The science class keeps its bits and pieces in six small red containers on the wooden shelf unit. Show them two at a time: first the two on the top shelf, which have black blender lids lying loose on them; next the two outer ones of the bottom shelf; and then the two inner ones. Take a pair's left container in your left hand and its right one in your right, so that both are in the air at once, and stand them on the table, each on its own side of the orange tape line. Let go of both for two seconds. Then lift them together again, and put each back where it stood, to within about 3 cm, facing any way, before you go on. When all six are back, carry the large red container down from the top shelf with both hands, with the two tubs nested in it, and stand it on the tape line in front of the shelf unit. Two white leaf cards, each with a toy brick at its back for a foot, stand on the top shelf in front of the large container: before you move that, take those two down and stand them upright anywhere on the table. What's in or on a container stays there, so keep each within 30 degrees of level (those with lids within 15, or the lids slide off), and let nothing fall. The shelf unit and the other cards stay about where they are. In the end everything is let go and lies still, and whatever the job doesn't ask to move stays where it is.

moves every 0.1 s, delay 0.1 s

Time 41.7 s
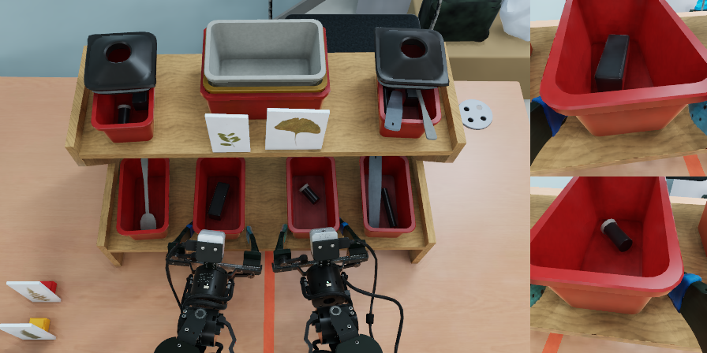C563 R522721337489527596599500512092e548689241 L482722338511527596599500489091e455690241

R501502504499500500460 L498500504500500499460e495499505
R501502500500500500473 L498501500500501501473
R501502499500500500476 L498501500500500500476
R501502499499500500476 L498501500500500500476
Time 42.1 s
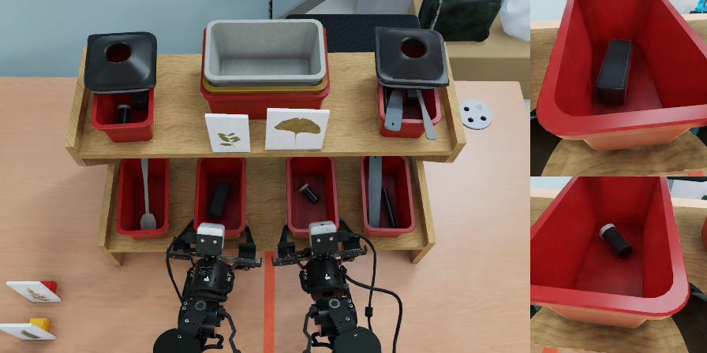C563 R522721339489527596599500512075e547689243 L482722340511527596599498489075e455690243

R501502499499500500476 L498501499499500500476
L498501500
hold
hold
